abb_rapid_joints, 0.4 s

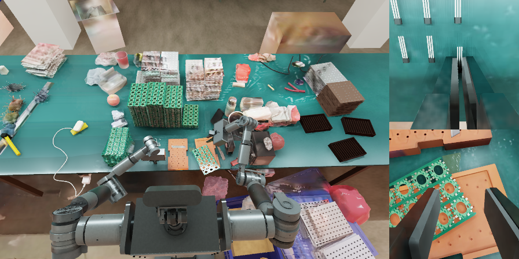R joints 143 -92 -76 -64 27 113 -78, 561 -177 144, 8 59 -80, 99 -12 0, 28. L joints -120 -92 145 -90 -24 109 -59, 463 175 15, 0 0 -100, 0 -100 0, 3. Camera -107 -41 1309, 54 -4 -84, -3 -100 2
T_ROB_R: MoveAbsJ [142.8,-91.5,-76.3,-64.2,27.5,113.4,-78.5], vmax, fine, tool0;
T_ROB_R: g_MoveTo 27.9;
T_ROB_L: MoveAbsJ [-119.7,-92.2,145.0,-90.3,-24.3,108.8,-59.5], vmax, fine, tool0;
T_ROB_L: g_MoveTo 2.9;

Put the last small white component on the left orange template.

T_ROB_R: g_MoveTo 27.8;
T_ROB_L: MoveAbsJ [-120.8,-92.3,144.6,-92.8,-24.9,111.4,-60.4], vmax, fine, tool0;
T_ROB_L: g_MoveTo 0.0;
